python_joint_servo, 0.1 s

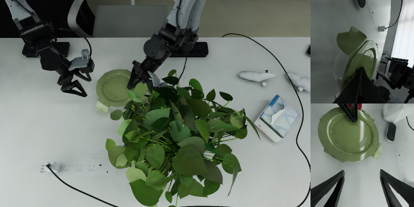R joints 33 79 46 -25 -20 -55, 245 -81 107, 23 55 -80, 97 -1 26, 79. L joints -37 72 18 19 14 -77, 232 80 82, 48 -68 -56, 28 -49 83, 0. Camera 692 165 834, -46 1 -89, 1 100 1
right.servo_j([0.576, 1.383, 0.802, -0.439, -0.344, -0.960])
right.gripper.move(0.079)
left.servo_j([-0.652, 1.250, 0.310, 0.327, 0.248, -1.342])
left.gripper.move(0.000)

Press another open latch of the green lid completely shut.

right.servo_j([0.598, 1.675, 1.241, -0.960, -0.193, -1.480])
right.gripper.move(0.080)
left.servo_j([-0.651, 1.264, 0.282, 0.275, 0.234, -1.333])
